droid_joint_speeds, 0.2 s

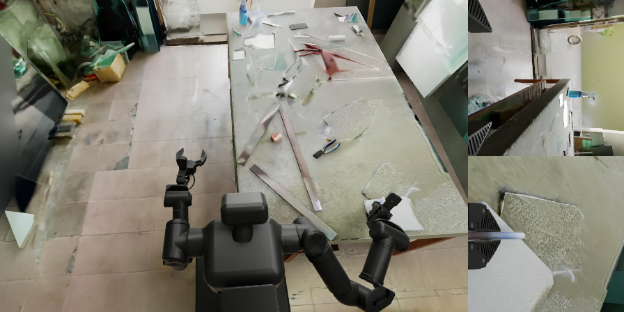R joints 50 -27 -71 -118 -77 55 -22, 204 -724 69, 50 -49 -71, -70 -71 0, 11. L joints 1 9 4 -117 6 34 -10, 591 234 103, 96 -14 -24, -15 -99 -2, 108. Camera -192 28 1316, 51 -2 -86, -5 -100 -1

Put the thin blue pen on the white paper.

[-0.01, 0.01, 0.02, 0.00, 0.01, 0.00, 0.00, 1.00, 0.00, 0.00, 0.00, 0.00, 0.00, 0.00, 0.00, 0.00]
